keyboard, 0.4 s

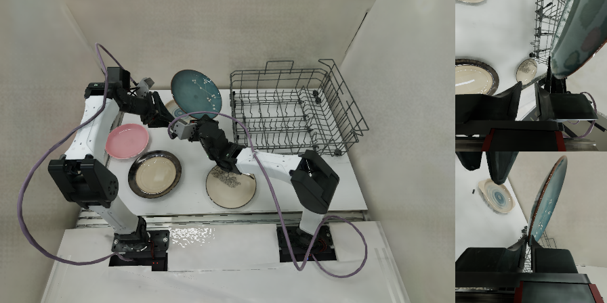R -81 613 504, -44 15 88, 37 -87 33, 7. L -199 597 475, 65 68 34, 70 -71 8, 30. Camera 857, 1 86 51, 100 -1 0

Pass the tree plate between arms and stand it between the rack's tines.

R> d54 r24 w20 k4 q1 j9 x7 L> d8 f31 s18 k2 e4 l1 x1
